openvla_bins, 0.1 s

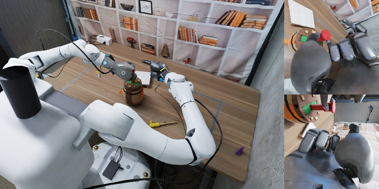R 17 -181 1069, -93 -20 30, -30 1 -95, 47, tips -66 -135 233, -63 -195 232, -28 -136 138, -7 -141 132, 7 -152 120. L -59 -126 1101, 37 -26 89, 91 29 -29, 21, tips -62 152 219, -63 184 220, -32 148 125, -15 158 120, 5 162 111. Camera 965, 0 -68 -73

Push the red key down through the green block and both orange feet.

128 128 128 128 128 128 134 128 128 128 128 128 128 128 128 128 128 128 128 128 128 128 128 129 130 128 128 128 0 128 128 128 128 128 128 128 128 128 128 128 128 128 128 128
